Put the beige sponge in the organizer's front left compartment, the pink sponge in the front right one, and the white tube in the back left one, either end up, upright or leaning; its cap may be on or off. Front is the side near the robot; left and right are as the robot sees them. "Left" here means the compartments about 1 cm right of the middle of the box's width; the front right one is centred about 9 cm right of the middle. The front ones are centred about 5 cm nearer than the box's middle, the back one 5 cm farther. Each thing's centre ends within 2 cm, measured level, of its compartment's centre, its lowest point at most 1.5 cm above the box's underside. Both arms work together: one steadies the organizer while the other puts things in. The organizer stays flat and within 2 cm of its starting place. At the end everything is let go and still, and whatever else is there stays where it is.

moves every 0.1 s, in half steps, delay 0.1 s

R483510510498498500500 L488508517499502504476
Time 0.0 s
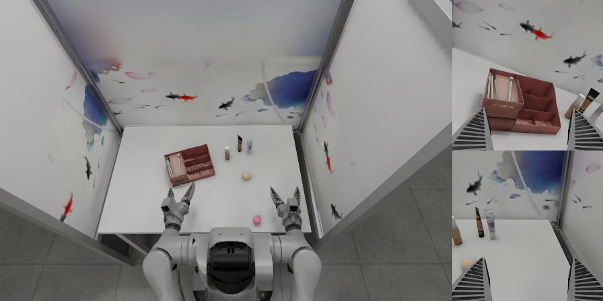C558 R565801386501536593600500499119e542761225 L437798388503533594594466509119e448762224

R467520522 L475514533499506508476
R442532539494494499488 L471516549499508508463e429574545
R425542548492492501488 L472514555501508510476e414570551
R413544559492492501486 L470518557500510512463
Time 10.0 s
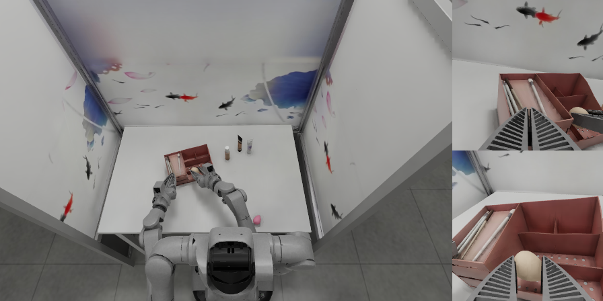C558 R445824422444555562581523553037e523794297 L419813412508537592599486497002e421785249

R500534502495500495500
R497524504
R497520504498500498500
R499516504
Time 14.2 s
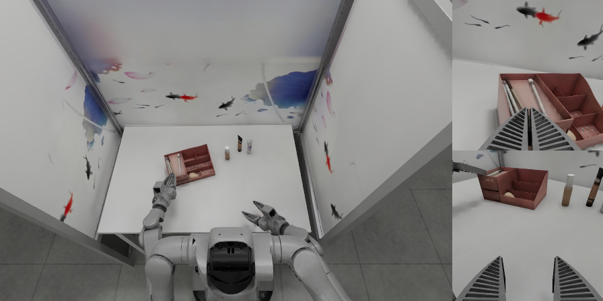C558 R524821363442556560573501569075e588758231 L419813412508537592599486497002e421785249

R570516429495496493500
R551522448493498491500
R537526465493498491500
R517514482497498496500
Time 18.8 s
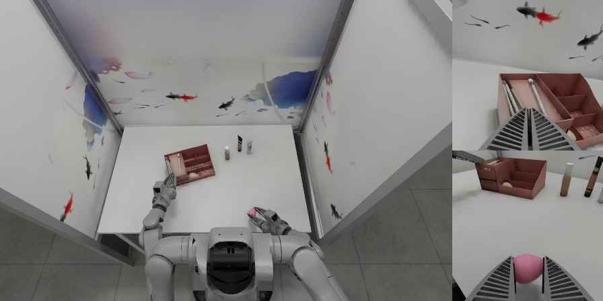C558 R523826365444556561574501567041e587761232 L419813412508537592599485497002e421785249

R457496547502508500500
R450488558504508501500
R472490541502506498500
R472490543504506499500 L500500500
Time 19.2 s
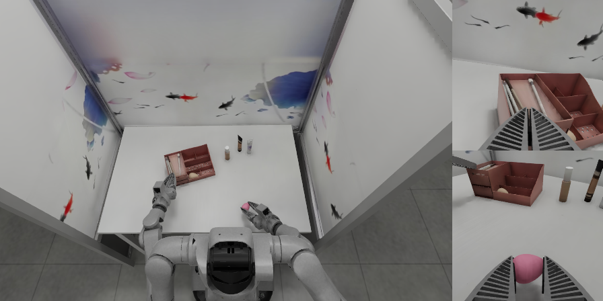C558 R514826374448556564578501563041e585773240 L419813412508537592599485497002e421785249

R457494549502508500500
R452490560504510501500 L500498500
R474486545504508499500
R476488543504508499500
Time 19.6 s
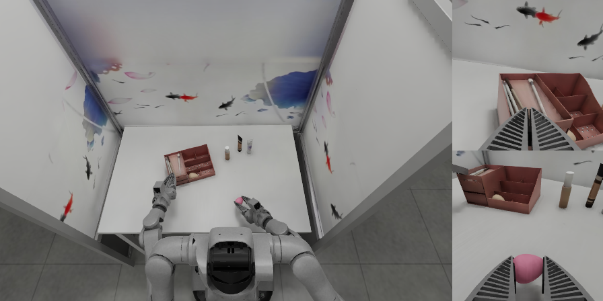C558 R507825381451555567581501559041e580782248 L419813412508537592599486497002e421785249

R459492549502508500500
R454490560504510501500
R476490543504508499500
R474490543502506500500 L500500500
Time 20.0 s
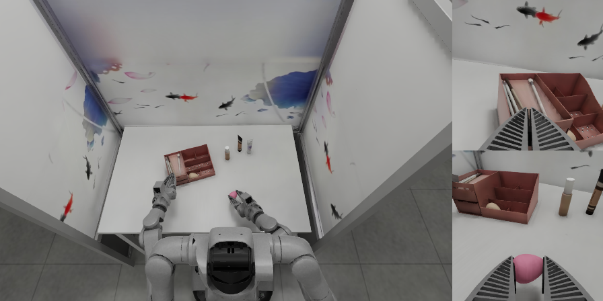C558 R499824389454554571584500554041e572791257 L419813412508538592599486497002e421785249

R459494549502508500500
R452490560504510501500
R473492539502508500500
R472492541502508500500 L500502500
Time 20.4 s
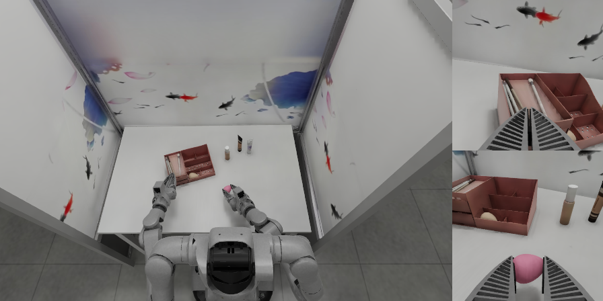C558 R491823397458553573587500550041e562797266 L419813412508538592599485497002e421785249

R457494547502508500500e449520552
R448492556502510500500
R469492536502506500500
R469492538502506500500 L500504500
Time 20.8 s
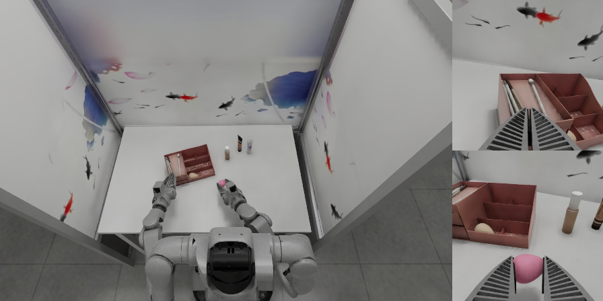C558 R483822406462552576589500545041e551800275 L419813412508537592599486497002e421785249

R459494547502508500500
R446490553502510500500
R467492536502506500500 L502502498
R465490536502506500500
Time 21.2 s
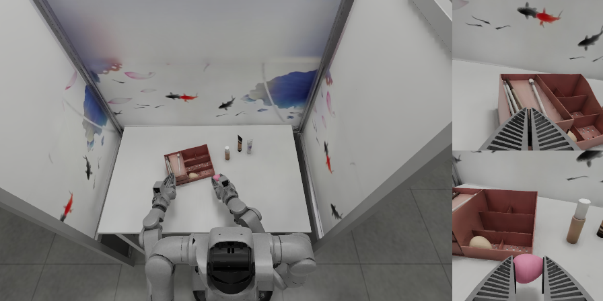C558 R476822413465552578591500541041e542800280 L419813412508537593599486497002e421785249

R457494547502508500500
R444490553502510502500
R467490536502506500500 L502500498
R465500534502506500500
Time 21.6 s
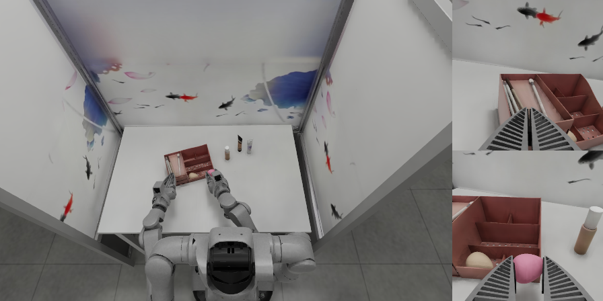C558 R468821421469551580593501536040e533798286 L419813412508537593599486497002e421785249

R462512541502508500500
R454512540502506500500
R470504528 L500502500
R486514514502502500500
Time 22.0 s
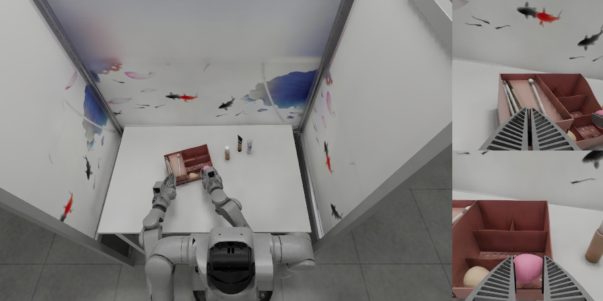C558 R461824428472551581595500532040e528797290 L419813412508537592599486497002e421785249

R495524507e515506508
R499528504e519508509
R498522502
R498516502
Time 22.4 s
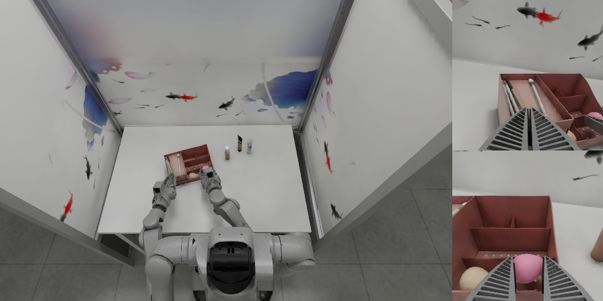C558 R461829429473550582595501531040e529797291 L419813412508537592599486497002e421785249

R496514499
R496512497
R496512497
R496512497
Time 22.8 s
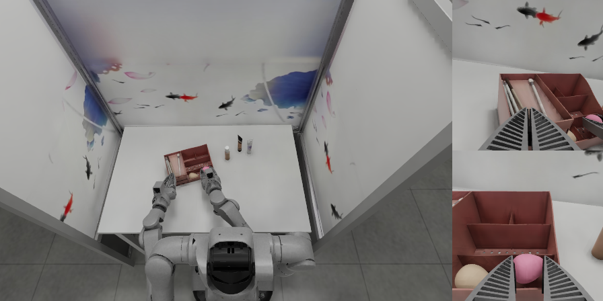C558 R461831430474550582595500530040e530798291 L419813412508537592599486497002e421785249

R495514495 L500500500
R495514495e513506506
R495508495500500500514e513506508
R502500500502500498513
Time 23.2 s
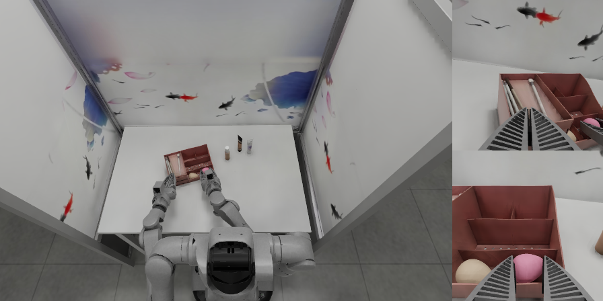C558 R461833429473550582595501531044e531798292 L419813412508537592599486497002e421785249

R500498500500500498508 L500500500
R498500500 L500498500
R496498499
hold
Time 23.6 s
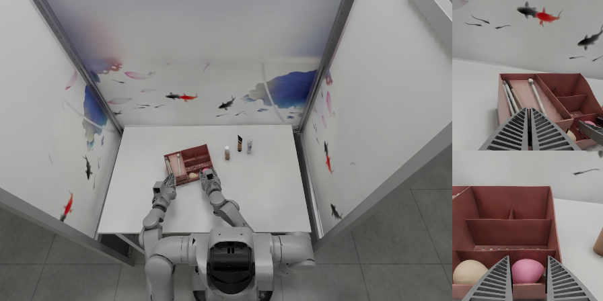C558 R461833430474550582595500530051e532798292 L419813412508538592599486497002e421785249

hold
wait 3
R506482499502502500500
R512462500
R542446500508510503500
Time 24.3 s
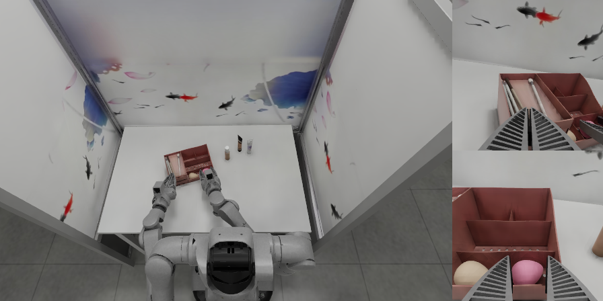C558 R461830429474550583595500530051e532798291 L419813412508538592599486497002e421785249

R570440501512520504500
R599454501516526504500
R611464503520528505500
R619474512520530503500
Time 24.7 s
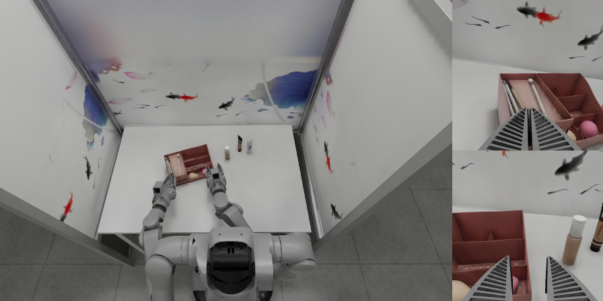C558 R481818430489538592599500512051e535799284 L419813412508538592599486497002e421785249

R616476522518530500500
R612474537518528500496 L500498500
R606476549518528500500
R603476560516526498500e483498518
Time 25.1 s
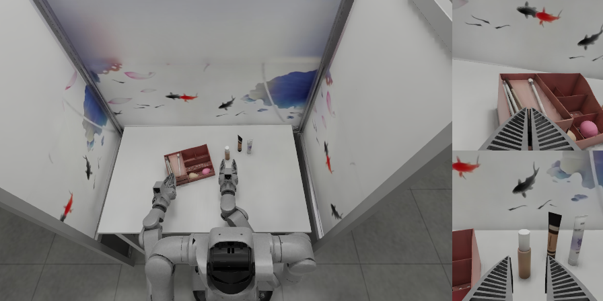C558 R500814437505528596600500495047e537799282 L419813412508538592599486497002e421785249

R596472567516524498500e476498531
R582472565516522498500
R575474560514520498500
R562478549512516498500
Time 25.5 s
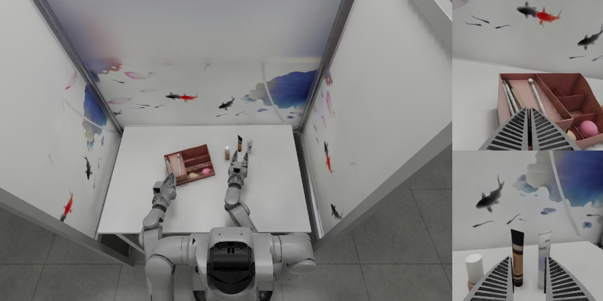C558 R518810450522517596598500478047e534799288 L419813412508538592599486497002e421785249

R547480539510512497500 L500500502
R527486522506506499500
R513490508e490496503
R508494501e490496497 L500502500
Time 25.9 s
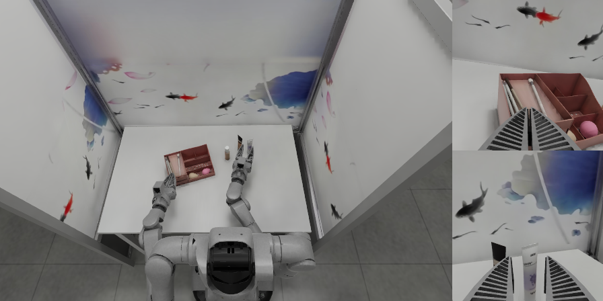C558 R523808454525514596597500474047e534799292 L419813412508538592599485497002e421785249

hold
R504498501
R506498501
R504498501 L500502500
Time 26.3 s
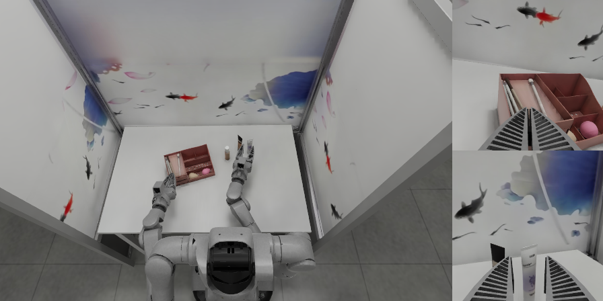C558 R523808454525514596597500474047e533799292 L419813412508537592599485497002e421785249

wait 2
L502502500
R508504529
R517508557
R512504558
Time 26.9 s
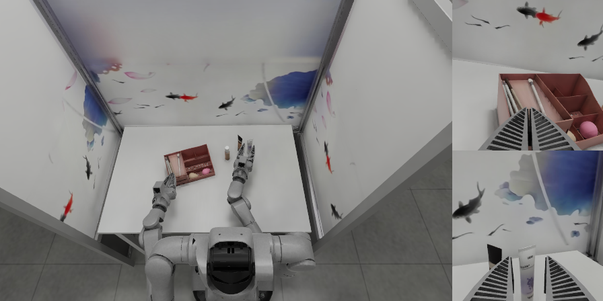C558 R525809459526514596597500474047e533798295 L419813412508537592599485497002e421785249

R506500545
R504502533
R504502527
R500500514500500500494
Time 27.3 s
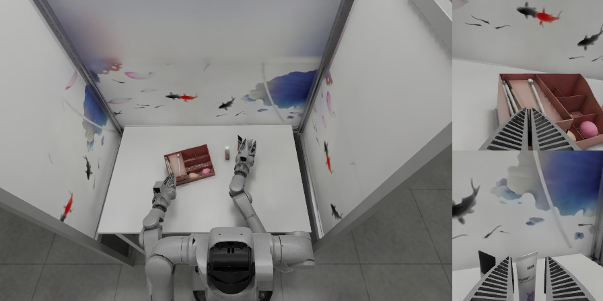C558 R527810466526514596597500474046e532798302 L419813412508537592599485497002e421785249

R499500506500500500494
R498500502500500502488
R498500502500500502488
R498500502500500500488 L500500500
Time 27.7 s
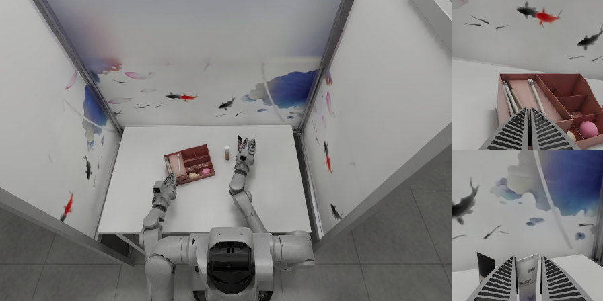C558 R527809466526514596597500474029e532798303 L419813412508537592599485497002e421785249

R500500502500500500488
R500500500498500500488
R500500500498500500490 L500500500
R500500500500500500492 L500498500
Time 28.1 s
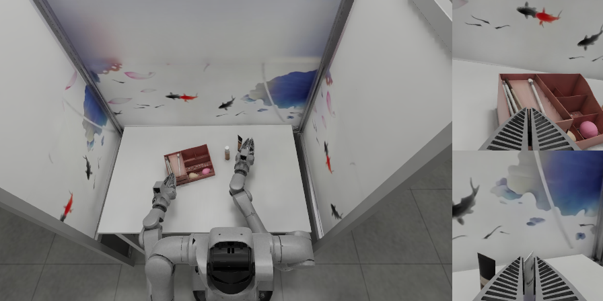C558 R527809466526514596597500474011e532798303 L419813412508537592599485497002e421785249

R500502500500500500494
R500502500500500500495 L498500500
R500502500500500500495
R500502500500500500495
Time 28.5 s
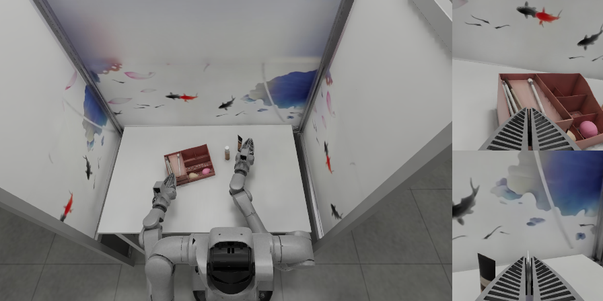C558 R527809466526514596597500474006e532798303 L419813412508537592599485497002e421785249

R500502500500500500504
R499484496
R499468492
R495448479
R488438468
R493460479
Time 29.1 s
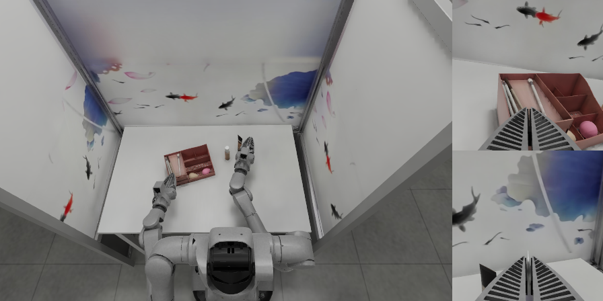C558 R526800463526514596597500474006e532798301 L419813412508537592599485497002e421785249

R497488492
hold
hold
L500500500
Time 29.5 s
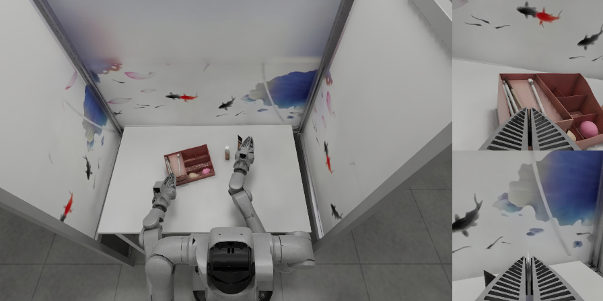C558 R526799462526514596597500474006e531798300 L419813412508537592599485497002e421785249

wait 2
L500502500
hold
R482462485500496500500
R461424473500492500500
R448440463500488500500 L500500500
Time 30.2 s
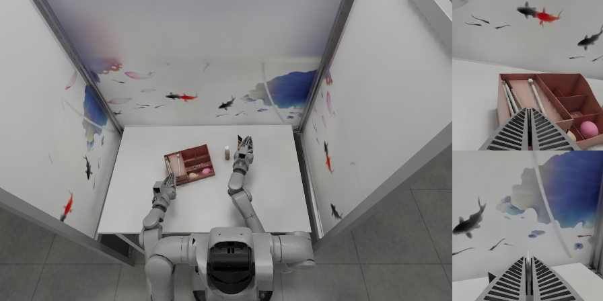C558 R520790459522514597597500478006e531798297 L419813412508537592599485497002e421785249

R443474460500486500500
R441494458498484500500
R463498473500490500500
R463500473500490500500
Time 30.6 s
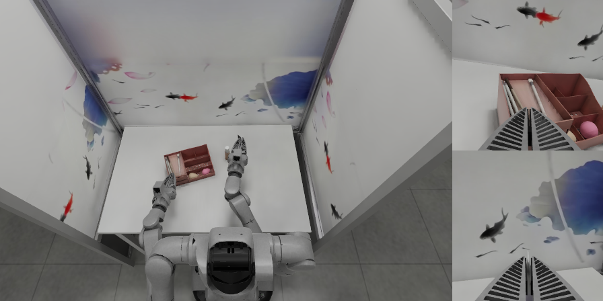C558 R511788452515514598599500485006e532798293 L419813412508537592599485497002e421785249

R448498465500488500500
R437498457500486500500
R461502473500490500500
R461502477500490500500
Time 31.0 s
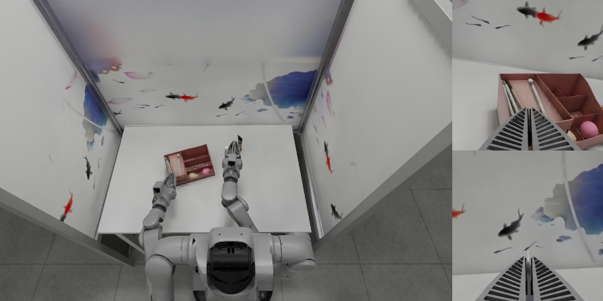C558 R501787445506514599600500494006e533798288 L419813412508537592599485497002e421785249

R443498470500486500500
R432498465500482500500
R460500479500490500500
R458502484498490500500
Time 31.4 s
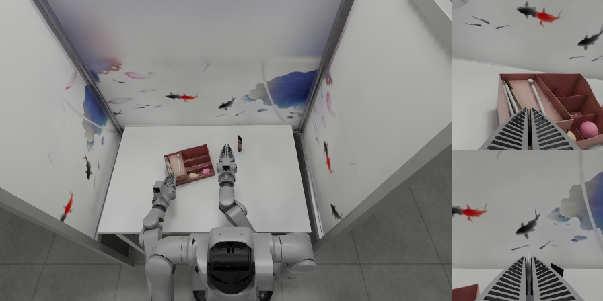C558 R491786440498514599600501502006e534799285 L419813412508537592599485497002e421785249

R438498482498484500500 L502502500
R426496480500482500500 L502502500
R451496489502488500500 L500502500
R448498497500488500500 L500502500
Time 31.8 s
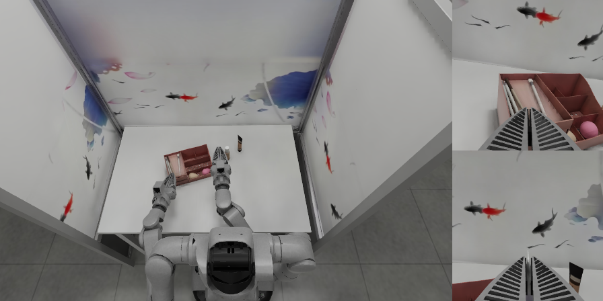C558 R480786436489514598599500511006e534799286 L419813412508537592599485497002e421785249

R433496501500484500500 L500500500
R421494502500480500500
R447496503500486500500
R448496511500488500500
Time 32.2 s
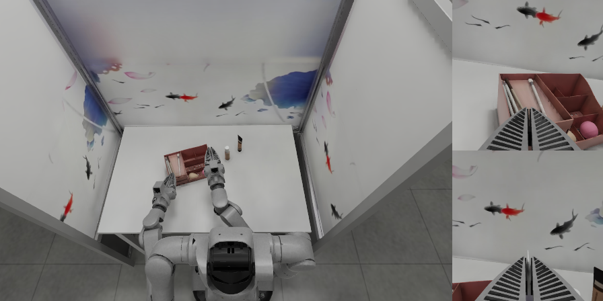C558 R468785436480514597598500521006e534799289 L419813412508537592599485497002e421785249

R433498517500484500500
R423494520500482500500
R450494515500488500500
R449494517500488502500
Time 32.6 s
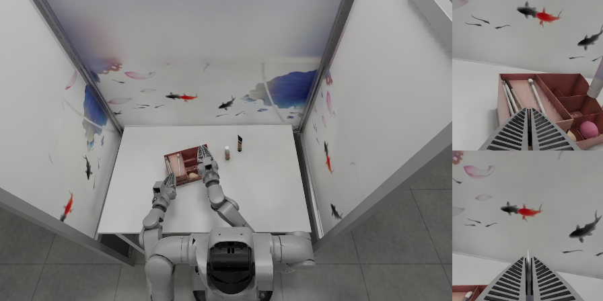C558 R455785440470515594595500531006e531798296 L419813412508537592599485497002e421785249

R436496524500484502500
R429492531502484500500
R456490524502490500500
R459508521502490502500
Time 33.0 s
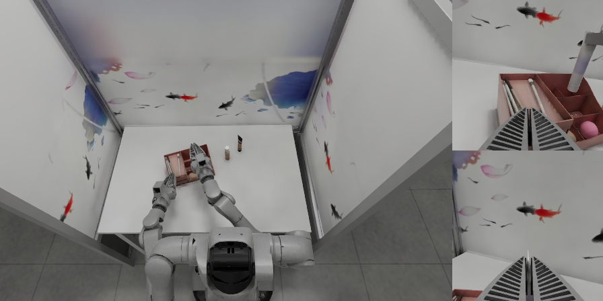C558 R444785444461514591592500539006e529797303 L419813412508537592599485497002e421785249

R448526523500488502500
R444536527500486500500e504494547 L502500498
R463544521500490500500e512500534 L502502498
R484554512 L500502500
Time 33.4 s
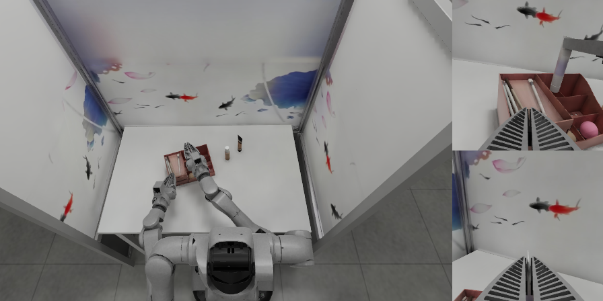C558 R436792447455515588589500546006e529796308 L419813412508537592599485497002e421785249

R491554505
R492542501
R494534499 L500500500
R496530499
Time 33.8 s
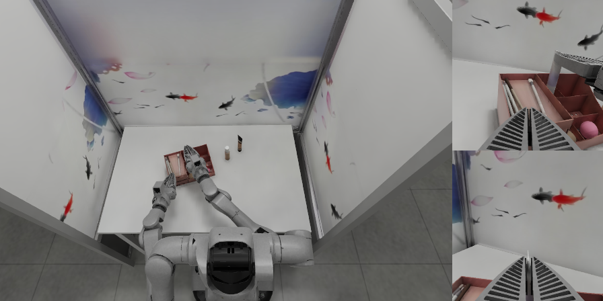C558 R435801448455514588589500546006e530796309 L419813412508537592599485497002e421785249

R498528500
R498524498
R496518497e513504506
R496514499e513504508
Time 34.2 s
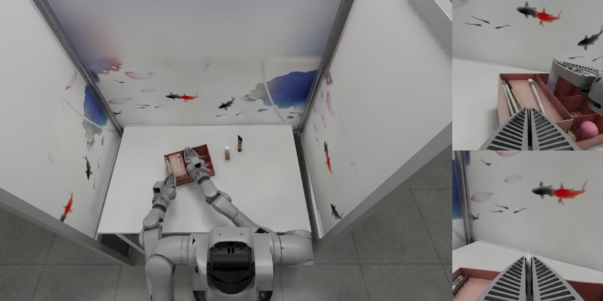C558 R434806447454515588589500546006e531797309 L419813412508537592599485497002e421785249

R503510504
R503510504
R500512502
R500512500
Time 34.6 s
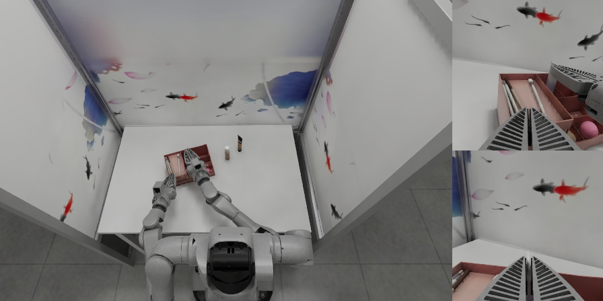C558 R435808448454515588589500546006e532797309 L419813412508537592599485497002e421785249

R500506500500498502540
R500502500500498502540
R500502502500500500534
R500500502500500500514
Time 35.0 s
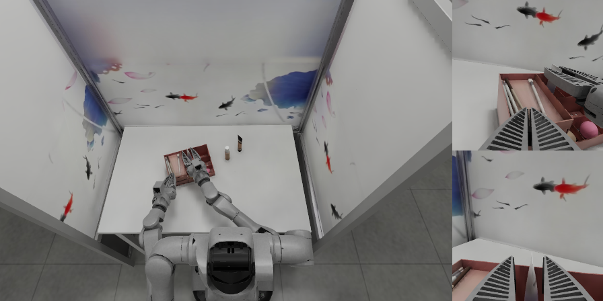C558 R434809448454514588588500547048e532797309 L419813412508537592599485497002e421785249

R500500502500500502507
hold
hold
hold
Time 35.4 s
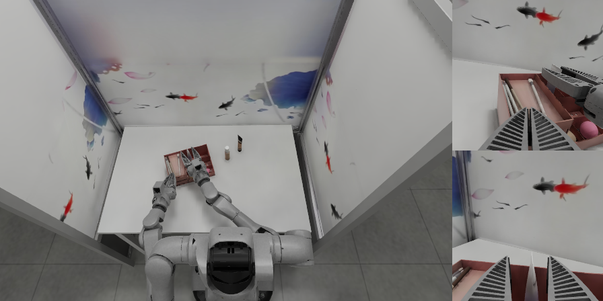C558 R434809448454514588589500547054e533797309 L419813412508537592599485497002e421785249

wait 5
R510494483 L500490498500500500505
R519488464 L501480496500500500505
R533488436 L501466490502502500508
R543486417 L502456484502502500508
